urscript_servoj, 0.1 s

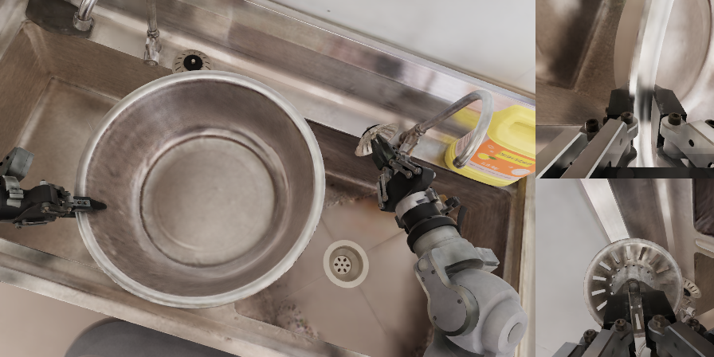R joints -61 55 38 133 151 19 59, 497 -161 204, 80 44 -41, -54 21 -82, 11. L joints 46 28 27 -132 -150 23 11, 273 214 100, 36 -68 -64, 38 -53 76, 13. Camera 139 49 863, 34 -9 -94, 29 -94 19
servoj([-1.0722, 0.9554, 0.6552, 2.3138, 2.6397, 0.3340, 1.0217]) # right
rq_move(224) # right
servoj([0.7994, 0.4825, 0.4728, -2.3095, -2.6153, 0.3950, 0.1992]) # left
rq_move(218) # left

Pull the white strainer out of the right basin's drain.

servoj([-1.1305, 1.0303, 0.7471, 2.3518, 2.6434, 0.2738, 0.9903]) # right
rq_move(255) # right
servoj([0.8047, 0.4253, 0.3958, -2.3460, -2.6307, 0.3763, 0.1034]) # left
rq_move(255) # left
